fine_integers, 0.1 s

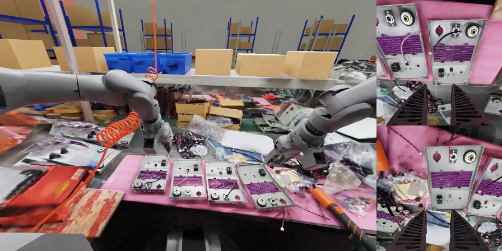R 257 -340 134, 45 4 -89, -8 100 0, 57. L 331 145 135, 45 -2 -89, 4 100 0, 56. Base. Camera -242 26 557, 89 -1 -46, 0 -100 0
25667,-33956,13410,-1079,26685,298,5679,33074,14507,13489,514,26715,-160,5628,0,0,0

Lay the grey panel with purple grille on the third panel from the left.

25666,-33955,13413,-1062,26683,302,5638,33063,14515,13465,535,26712,-144,5682,952,-361,61
